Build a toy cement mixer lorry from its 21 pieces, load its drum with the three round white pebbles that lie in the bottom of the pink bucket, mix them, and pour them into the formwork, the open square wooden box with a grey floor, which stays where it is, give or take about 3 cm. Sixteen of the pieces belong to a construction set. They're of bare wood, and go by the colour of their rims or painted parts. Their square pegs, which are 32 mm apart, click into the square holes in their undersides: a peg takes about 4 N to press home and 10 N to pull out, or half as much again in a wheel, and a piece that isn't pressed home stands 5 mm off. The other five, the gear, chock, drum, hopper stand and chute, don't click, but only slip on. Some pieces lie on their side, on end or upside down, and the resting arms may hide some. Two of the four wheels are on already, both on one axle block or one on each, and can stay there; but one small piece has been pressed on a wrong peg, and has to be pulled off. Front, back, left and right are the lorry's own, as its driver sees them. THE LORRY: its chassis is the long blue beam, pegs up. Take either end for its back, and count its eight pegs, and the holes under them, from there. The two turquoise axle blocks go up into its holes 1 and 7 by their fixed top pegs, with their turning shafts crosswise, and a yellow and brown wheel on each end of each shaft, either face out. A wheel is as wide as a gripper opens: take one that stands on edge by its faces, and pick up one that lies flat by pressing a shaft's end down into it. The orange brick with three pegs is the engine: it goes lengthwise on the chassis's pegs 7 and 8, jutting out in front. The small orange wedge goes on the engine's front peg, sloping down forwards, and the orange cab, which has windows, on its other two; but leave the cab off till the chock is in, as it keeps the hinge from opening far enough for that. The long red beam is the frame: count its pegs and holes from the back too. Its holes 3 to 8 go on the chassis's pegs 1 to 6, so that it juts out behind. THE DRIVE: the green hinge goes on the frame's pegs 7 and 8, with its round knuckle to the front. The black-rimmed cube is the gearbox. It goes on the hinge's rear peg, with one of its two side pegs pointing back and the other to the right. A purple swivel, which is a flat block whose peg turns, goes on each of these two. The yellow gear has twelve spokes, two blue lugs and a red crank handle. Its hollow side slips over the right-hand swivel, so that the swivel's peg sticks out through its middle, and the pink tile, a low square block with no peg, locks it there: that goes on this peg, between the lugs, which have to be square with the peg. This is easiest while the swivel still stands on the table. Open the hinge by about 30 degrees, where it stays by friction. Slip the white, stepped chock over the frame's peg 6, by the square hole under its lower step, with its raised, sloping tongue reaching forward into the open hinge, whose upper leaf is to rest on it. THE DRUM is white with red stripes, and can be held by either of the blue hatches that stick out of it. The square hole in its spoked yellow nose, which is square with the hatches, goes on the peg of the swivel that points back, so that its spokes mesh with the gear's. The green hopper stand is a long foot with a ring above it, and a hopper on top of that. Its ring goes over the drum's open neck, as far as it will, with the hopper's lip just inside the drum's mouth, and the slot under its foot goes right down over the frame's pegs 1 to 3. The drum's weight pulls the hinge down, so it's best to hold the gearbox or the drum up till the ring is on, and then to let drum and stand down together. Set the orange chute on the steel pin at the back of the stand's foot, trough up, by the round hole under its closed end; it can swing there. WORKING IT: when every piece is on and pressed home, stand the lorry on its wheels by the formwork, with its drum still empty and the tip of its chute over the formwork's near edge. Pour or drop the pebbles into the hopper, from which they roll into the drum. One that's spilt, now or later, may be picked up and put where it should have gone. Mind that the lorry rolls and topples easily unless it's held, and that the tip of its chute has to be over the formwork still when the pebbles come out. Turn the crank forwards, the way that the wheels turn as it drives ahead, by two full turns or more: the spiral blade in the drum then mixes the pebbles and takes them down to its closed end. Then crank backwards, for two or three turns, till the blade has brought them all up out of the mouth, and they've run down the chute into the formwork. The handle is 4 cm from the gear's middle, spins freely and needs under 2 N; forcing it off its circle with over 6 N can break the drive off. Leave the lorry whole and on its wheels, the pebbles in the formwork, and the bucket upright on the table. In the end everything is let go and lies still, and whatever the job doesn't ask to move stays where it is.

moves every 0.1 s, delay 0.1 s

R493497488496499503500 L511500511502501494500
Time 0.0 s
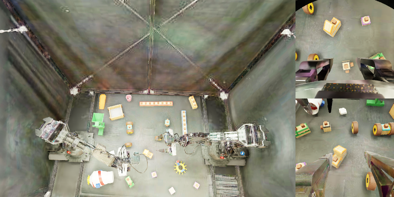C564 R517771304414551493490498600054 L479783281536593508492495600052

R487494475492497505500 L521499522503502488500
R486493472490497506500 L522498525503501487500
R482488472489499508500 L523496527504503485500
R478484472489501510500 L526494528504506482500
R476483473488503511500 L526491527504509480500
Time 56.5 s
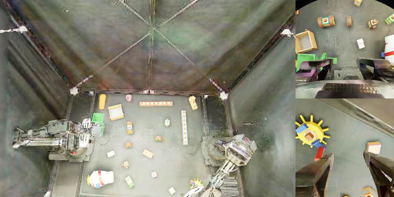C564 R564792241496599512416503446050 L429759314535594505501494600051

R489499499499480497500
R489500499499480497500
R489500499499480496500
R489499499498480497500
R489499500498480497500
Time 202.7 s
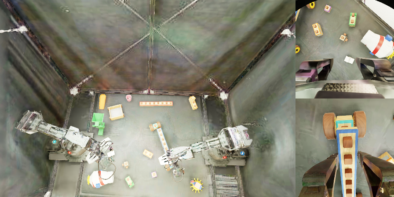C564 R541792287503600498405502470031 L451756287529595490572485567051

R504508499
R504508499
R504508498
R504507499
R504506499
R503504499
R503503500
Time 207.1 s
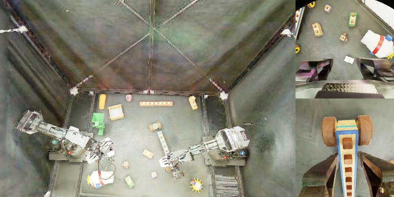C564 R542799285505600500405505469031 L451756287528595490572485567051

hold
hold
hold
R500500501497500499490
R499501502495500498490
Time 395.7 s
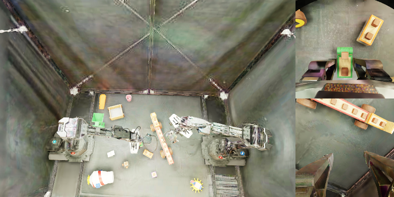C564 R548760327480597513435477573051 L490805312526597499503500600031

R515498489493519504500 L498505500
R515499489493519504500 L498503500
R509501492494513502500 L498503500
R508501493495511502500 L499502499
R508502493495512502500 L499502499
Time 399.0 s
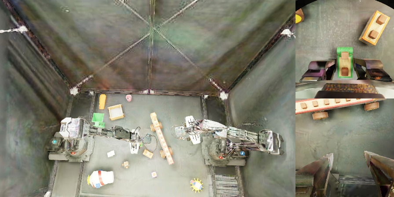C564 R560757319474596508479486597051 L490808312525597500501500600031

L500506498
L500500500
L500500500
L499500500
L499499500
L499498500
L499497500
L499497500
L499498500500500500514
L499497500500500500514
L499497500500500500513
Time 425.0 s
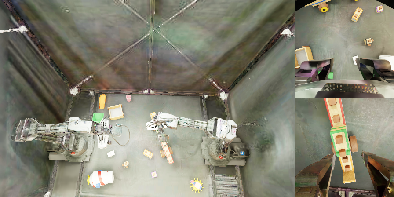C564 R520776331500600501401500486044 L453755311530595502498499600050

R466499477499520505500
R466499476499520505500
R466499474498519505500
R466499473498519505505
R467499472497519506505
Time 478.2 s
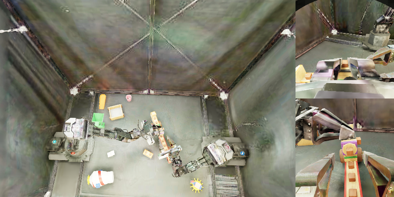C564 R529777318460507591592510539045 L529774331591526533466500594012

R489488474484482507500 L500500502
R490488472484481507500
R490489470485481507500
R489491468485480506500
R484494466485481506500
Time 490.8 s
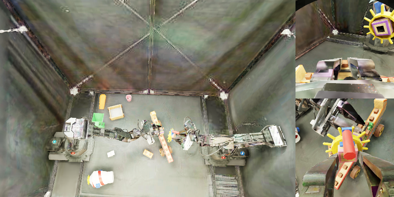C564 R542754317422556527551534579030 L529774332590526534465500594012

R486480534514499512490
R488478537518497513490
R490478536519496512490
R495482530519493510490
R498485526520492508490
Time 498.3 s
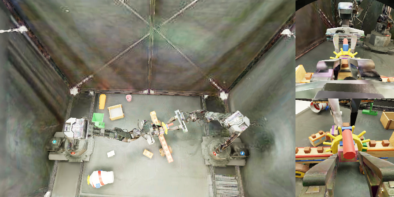C564 R537780335409526468466496594030 L529774332590526534465500594012

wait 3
R499499499
R498499499
R497499499
R498499499
R498499499
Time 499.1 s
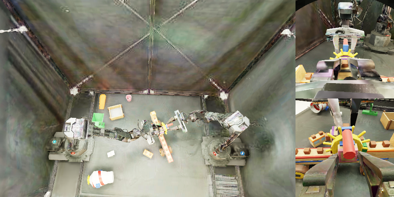C564 R536780335409526468466497594030 L529774332590526534465500594012

hold
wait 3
R497499499
R495499498
R494498497 L501500502
R493497495500498501490 L503500503
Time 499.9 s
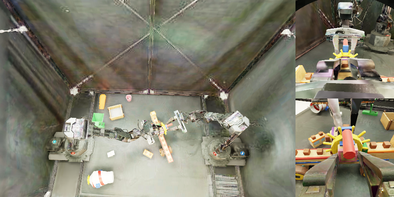C564 R535780334409526469467496594030 L529774332590526534465500594012

R493497493499497501490 L503500503500499499490
R493497492499497501490 L503498504
R500500500500500500490 L500500500500500500490
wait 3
R500500500500500500516 L500500501500500500520
R500500501500500500516 L500501501500500500520
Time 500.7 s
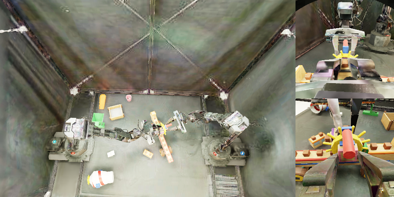C564 R534780334409526468466497594031 L529774332590526534465500594015

R500500501500500500514 L500500500500500500516
R501500503
R508498505 L490497496
R515496506 L480494491
R521495509 L476493484500502501500
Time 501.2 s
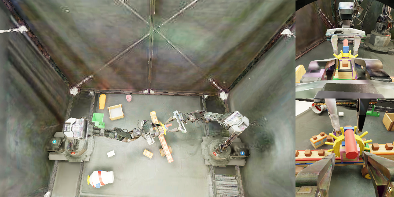C564 R536780334409526467465497594044 L526774332590527534464500593031

R523494508 L477493475500505502500
R516496504 L484495465500509504500
R509498501 L491498458499512505500
R505500498 L495500461500512505500
R504500498 L495501460500512506500
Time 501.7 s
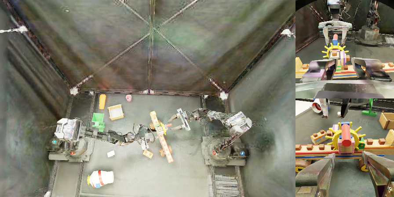C564 R541778337409525467465496594044 L521773318592533523476499597031

R503500498 L494501459500513506500
R503500499 L494500458500513506500
R503500500 L492500457501514506500
R502500500 L490500456501514507500
L490499458501514506500
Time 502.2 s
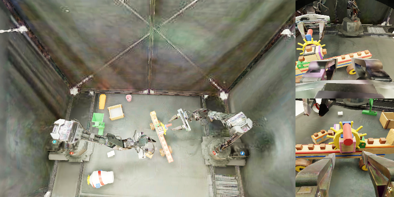C564 R541778336409526468466497594044 L518776301590543506495497600031

L488499458501514506505
L487499459501514506505
L486498461501513506500
L484499461502514506500
L482497460502514506500
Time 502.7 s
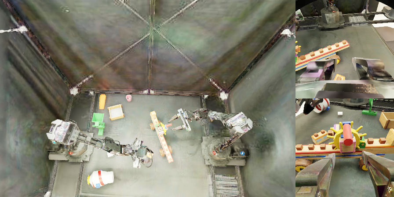C564 R541778336409526468466497594044 L513779285584553489516495599035

L483497463502513505500
L481496463502513505500
L478497463502514506500
L480496467502513506500
L478496468503513505505
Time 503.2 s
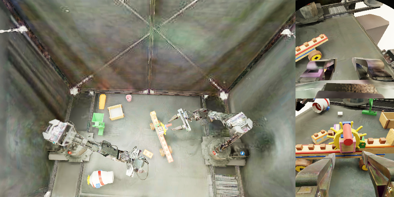C564 R541778336409526468466497594044 L503781270573563475536495593035

L475496468503514506505
L477495470503513505500
L474496471503513505500
L472496471504514505500
L474496475504513505500
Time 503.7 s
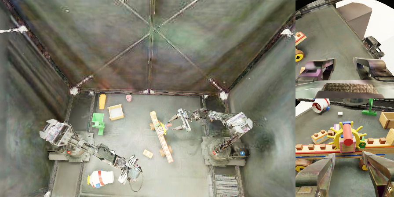C564 R541778336409526468466497594044 L492782258561572466554494584039

L471496476504513506500
L469496477505514506500
L473496480504512505500
L470495481505513505505
L466496482506514505505
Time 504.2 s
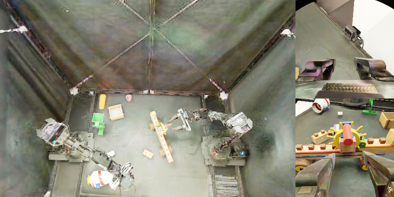C564 R541778336409526468466497594044 L479783250546581462569495572041

L472495483505513504500
L469495485505513505500
L465495487506514506500
L471495489505512504500
L469495491506513504500
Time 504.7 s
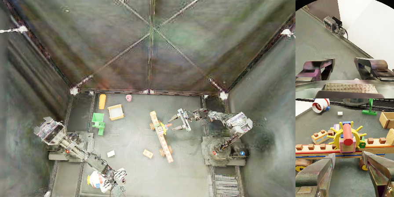C564 R541778336409526468466497594044 L465783245530588463582496557043

L464495492507515505500
L472494493506512504500
L470494495507512504500
L465493498508514505500
L471494497506511504500
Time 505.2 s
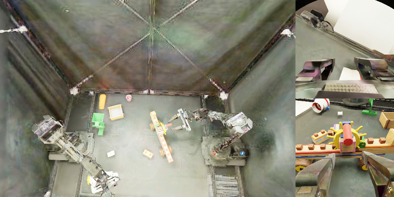C564 R541778336409526468466497594044 L451782245517594470592497540043

L470493500507512504500
L469492503508513504500
L473493502506511504500
L476495502506510503500
L480496504506508503500
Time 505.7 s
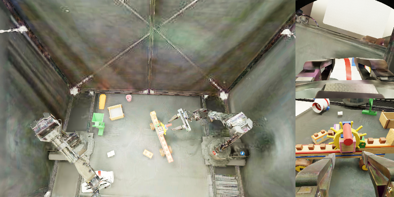C564 R541778336409526468466497594044 L440781246507597478597499526043

L481497503506508503500
L484498503504507502500
L489501500502505501500
L492504499501504501500
L493508499502503501500
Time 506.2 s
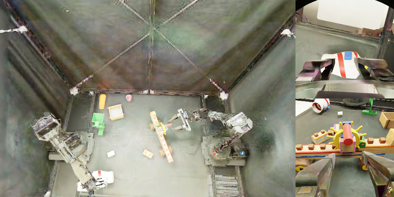C564 R541778336409526468466497594044 L434780248502599484599500517043

L493510500502503501500
L493512500502502502500
L493512500502502502500
L494509500
L494507500
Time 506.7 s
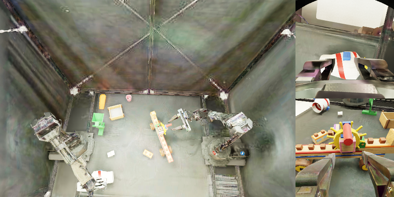C564 R541778336409526468466497594044 L433783248502599485599500515043

L495506500
L495505500
L495505500
L496505500
L497504500
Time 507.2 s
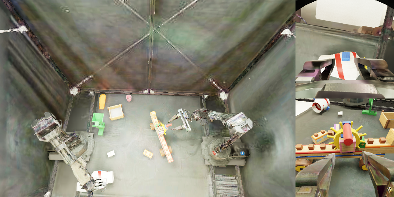C564 R541778336409526468466497594044 L433783248502599486599500514043

L498502500
hold
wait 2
L500503500
L499506499
L499508498
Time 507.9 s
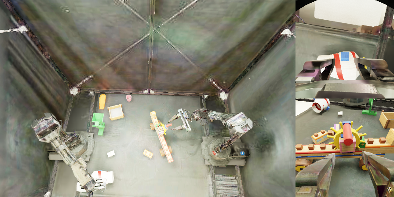C564 R541778336409526468466497594044 L432785248501599486599501513043

L499507498
L500507498
L501507498
L501508499
L500507499
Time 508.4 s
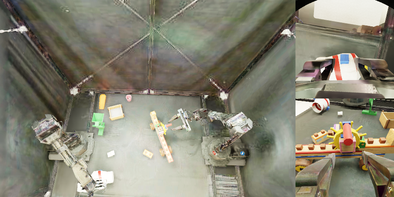C564 R541778336409526468466497594044 L432788247501599486599501513043

L500507499
L500508499
L500508498499499501500
L500507498
L500504499
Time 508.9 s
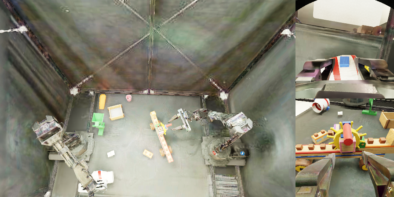C564 R541778336409526468466497594044 L432791246500599486599502513043

hold
hold
hold
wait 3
L500500501500500499460
L501499500500500499460
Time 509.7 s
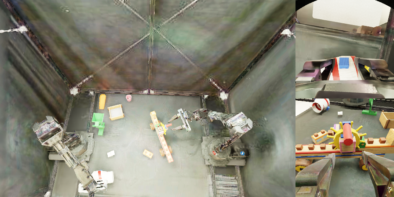C564 R541778336409526468466497594044 L432792246500599486599502514036

L501499500500500500471
L500499499500500500479
L500499500500500500479
L500499500500500500479
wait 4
L503485500
L505472500500501498490
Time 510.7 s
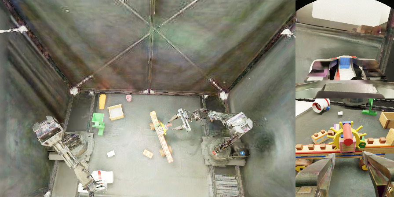C564 R541778336409526468466497594044 L431792247499599487599502513022

L513473502502505495490
L519483504504509493490
L524494505506514492490
L529500506507517491490
L530505507509518491490
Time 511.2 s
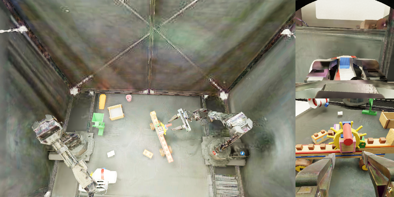C564 R541778336409526468466497594044 L438786249507600493600493496022

L531506507509518491490
L530506507510518492490
L531506507510518492490
L530505507510518492490
L531504506510518493490
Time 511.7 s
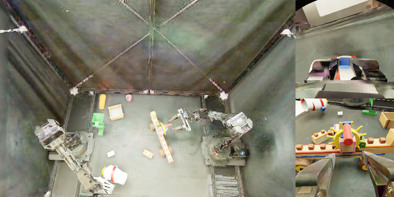C564 R541778336409526468466497594044 L449788252517598504594485469022

L530503506511518494490
L530503507511518494490
L530503506511518494490
L529503506512518494490
L529502506512518495490
